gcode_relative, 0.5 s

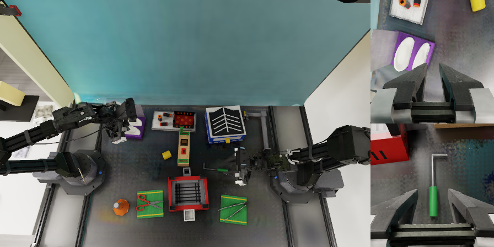R 37 -167 54, 3 77 -64, 100 -4 0, 39. L 144 247 221, 22 -33 -92, -96 -26 -14, 16. Camera -232 8 1034, 44 1 -90, 4 -100 1

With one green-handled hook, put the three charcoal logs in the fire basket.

T1 G91 G1 X0.1 Y-0.5 Z0.1 A0.0 B0.0 C0.0 S40.0
T2 G91 G1 X-47.0 Y9.0 Z-4.9 A-11.5 B3.4 C3.5 S15.9
